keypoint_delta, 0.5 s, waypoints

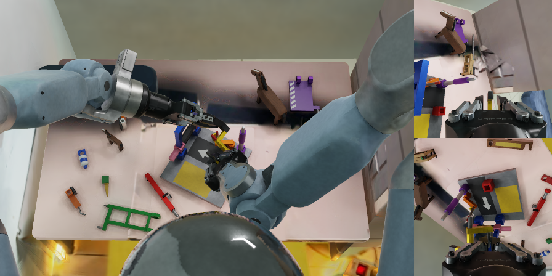R 11 1029 449, -25 77 59, -71 27 -65, 7. L 21 991 510, 85 53 -1, 51 -82 -27, 24. Camera 1215, 0 90 43, 100 0 0

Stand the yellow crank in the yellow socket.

R500500500495502496505498505 L506504501487519508512479494
